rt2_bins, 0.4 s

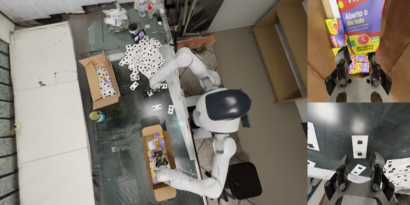R 448 -298 45, 12 6 -99, 45 -89 0, 65. L 445 356 98, 2 -18 -98, -100 -8 0, 51. Camera 475 48 1388, -2 -17 -99, -99 12 0

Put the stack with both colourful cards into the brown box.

0 128 128 128 128 128 128 116 125 162 105 129 128 128 190
